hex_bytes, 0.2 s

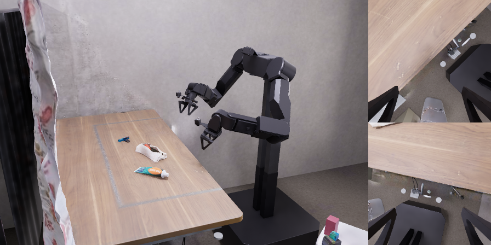R 6 648 1958, -33 87 -35, -53 14 84, 94. L 118 681 1540, -31 94 15, 43 0 90, 90. Base. Camera 799, 0 34 94, 100 0 0

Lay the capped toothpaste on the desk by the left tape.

8008008008008008000DB80080080080080080019C88380E800
